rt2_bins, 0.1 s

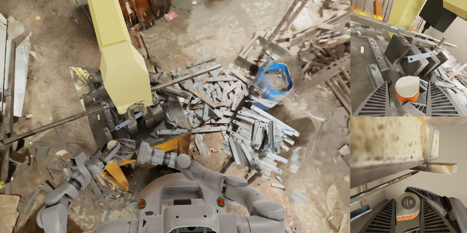R 372 320 83, 21 96 18, -98 21 4, 51. L 370 335 99, 78 -42 -47, -16 -85 49, 79. Camera 28 34 1241, 39 0 -92, -2 -100 0

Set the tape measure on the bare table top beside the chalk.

0 128 128 128 128 128 128 159 128 128 127 128 128 128 85
